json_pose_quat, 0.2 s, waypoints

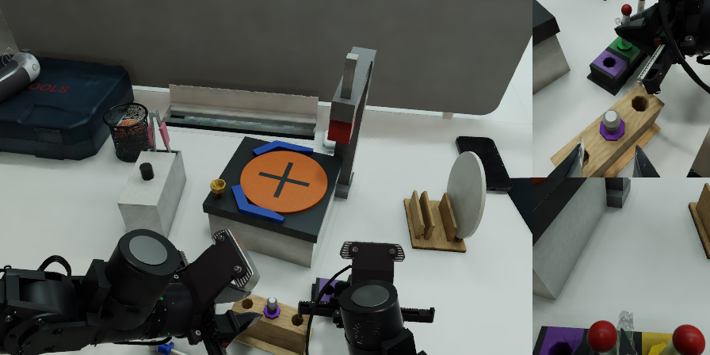R 325 -134 68, 88 12 -47, 13 -99 -1, 9. L 232 7 113, 51 -64 -57, -79 -62 0, 31. Camera -26 -71 606, 70 15 -70, 20 -98 0
{"right": {"position": [0.325, -0.134, 0.068], "rotation": [0.037, -0.855, -0.056, -0.515], "gripper": 0.009}, "left": {"position": [0.232, 0.007, 0.113], "rotation": [0.202, 0.797, -0.387, 0.417], "gripper": 0.031}}

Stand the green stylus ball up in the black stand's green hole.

{"right": {"position": [0.324, -0.134, 0.068], "rotation": [0.040, -0.857, -0.059, -0.511], "gripper": 0.028}, "left": {"gripper": 0.032}}
